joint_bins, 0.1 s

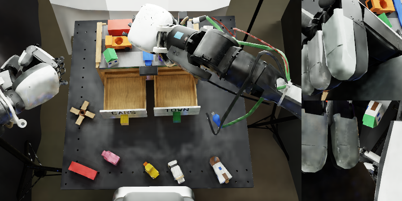R joints 1 -82 71 -19 -27 -69, 503 -5 155, -20 17 -97, -66 -75 0, 15, tips 39 92 66, 41 52 71, 22 74 4, 36 74 -11, 49 73 -28. L joints 39 -28 53 49 -32 101, 485 294 184, 75 35 -56, 36 -93 -9, 32, tips 25 -100 84, 23 -41 86, 23 -73 23, 39 -70 12, 57 -68 2. Camera 129 -10 839, 35 4 -94, 0 -100 -5

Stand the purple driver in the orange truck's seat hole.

131 127 128 129 126 127 0 128 128 128 128 128 128 128 128 128 128 128 128 128 128 128 128 128 128 128 128 128 103 128 128 128 128 128 128 128 128 128 128 128 128 128 128 128
